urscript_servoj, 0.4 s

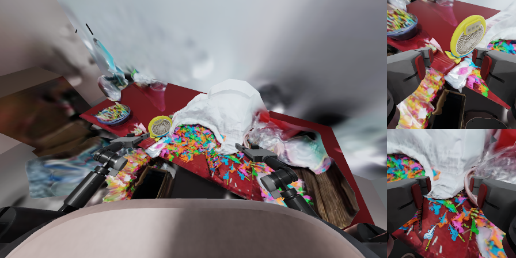R joints -110 91 -111 111 -28 -48 -155, 530 -419 272, 74 -1 -67, 0 -100 2, 106. L joints -87 -91 108 -93 23 46 -30, 615 427 278, 75 3 -66, 3 -100 -1, 106. Torso joints 305. Base. Camera 79 -2 1018, 63 -1 -77, 0 -100 2
servoj([-1.9127, 1.5816, -1.9384, 1.9304, -0.4813, -0.8373, -2.7077]) # right
rq_move(0) # right
servoj([-1.5271, -1.5936, 1.8935, -1.6173, 0.4069, 0.7966, -0.5244]) # left
rq_move(0) # left
set_torso([0.305])
set_base([0.000, 0.000, 0.0000])

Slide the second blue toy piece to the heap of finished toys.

servoj([-1.9134, 1.5815, -1.9389, 1.9353, -0.4807, -0.8418, -2.7077]) # right
servoj([-1.5267, -1.5926, 1.8949, -1.6206, 0.4076, 0.7999, -0.5282]) # left
set_torso([0.300])
set_base([0.000, 0.000, -0.0002])
